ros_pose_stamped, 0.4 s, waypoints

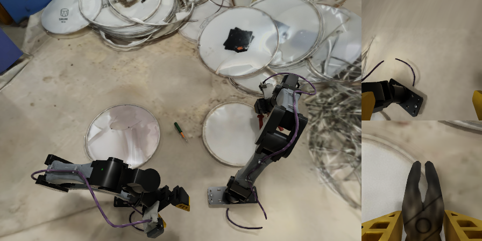R 374 -366 84, 34 6 -94, 15 -99 -1, 34. L -89 46 242, -50 -68 -54, -39 73 -55, 92. Camera -139 38 966, 46 -2 -89, -3 -100 1
right_pose: {position: {x: 0.3736, y: -0.3659, z: 0.0837}, orientation: {x: -0.982, y: -0.072, z: -0.174, w: 0.018}}
right_gripper: {position: 0.0338}
left_pose: {position: {x: -0.0886, y: 0.0455, z: 0.2425}, orientation: {x: 0.093, y: -0.872, z: 0.353, w: 0.326}}
left_gripper: {position: 0.0924}

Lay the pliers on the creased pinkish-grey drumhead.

right_pose: {position: {x: 0.4137, y: -0.3248, z: 0.0969}, orientation: {x: -0.978, y: -0.102, z: -0.180, w: 0.018}}
right_gripper: {position: 0.0000}
left_pose: {position: {x: -0.0818, y: 0.0457, z: 0.2267}, orientation: {x: 0.110, y: -0.880, z: 0.347, w: 0.306}}
left_gripper: {position: 0.0926}
